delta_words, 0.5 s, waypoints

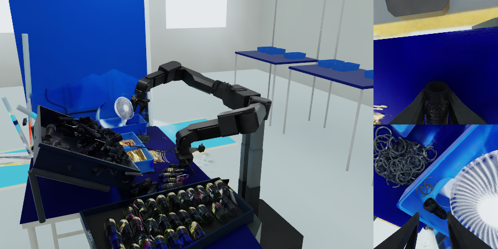R -303 625 1948, -27 96 -2, -90 -24 38, 39. L -11 759 1472, 4 98 19, 30 17 -94, 29. Base. Camera 777, 0 34 94, 100 0 0

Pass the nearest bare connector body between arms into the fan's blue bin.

R right 0 tipaway 0 open 2 L right 3 up 14 away 6 tipright 1 close 7 B500500500
